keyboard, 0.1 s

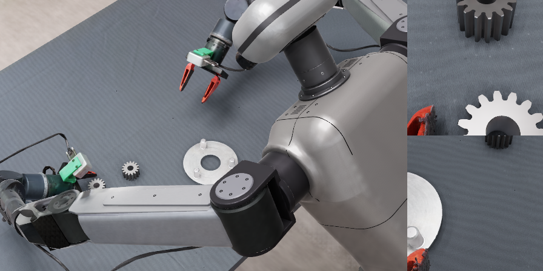R -22 1130 1052, -47 56 -68, -82 0 57, 59. L -259 1225 832, 73 56 40, 49 0 -87, 59. Camera 1247, 0 78 63, 100 0 0

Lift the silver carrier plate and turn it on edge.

L> a1 r5 s1
